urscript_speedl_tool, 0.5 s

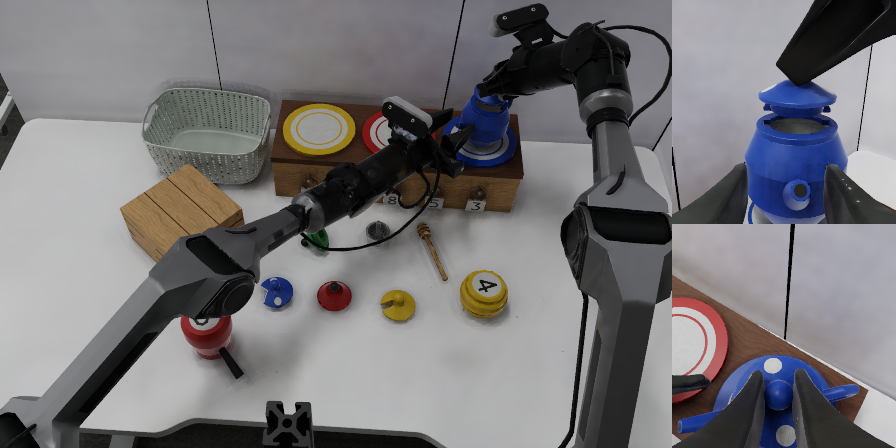R 243 664 784, -33 71 62, 89 0 46, 14. L 188 723 752, 77 1 64, 64 -1 -77, 38. Camera 891, 0 79 61, 100 0 0

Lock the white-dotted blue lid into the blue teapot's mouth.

speedl(in_tool([-0.001, 0.000, 0.002, 0.00, 0.00, 0.00]), a=5) # right
rq_move(255) # right
speedl(in_tool([-0.001, 0.000, 0.001, 0.00, 0.00, 0.00]), a=5) # left
rq_move(162) # left
